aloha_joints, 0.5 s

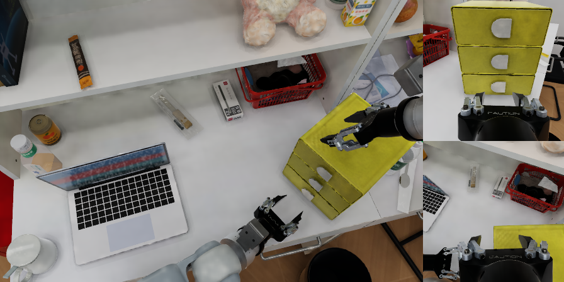R joints 105 52 -151 121 127 -27 -6, 451 -246 320, 44 24 -87, 47 -88 -1, 74. L joints 37 -59 46 -109 -42 23 -13, 377 -183 79, 42 -78 -47, -88 -48 1, 56. Camera 175 73 922, 45 -10 -89, -21 -98 0
[0.641, -1.023, 0.803, -1.908, -0.727, 0.410, -0.220, 0.55, 1.838, 0.901, -2.629, 2.118, 2.209, -0.468, -0.103, 0.73]

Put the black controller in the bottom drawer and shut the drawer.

[0.641, -1.023, 0.801, -1.904, -0.728, 0.410, -0.221, 0.55, 1.838, 0.901, -2.629, 2.118, 2.209, -0.468, -0.103, 0.75]
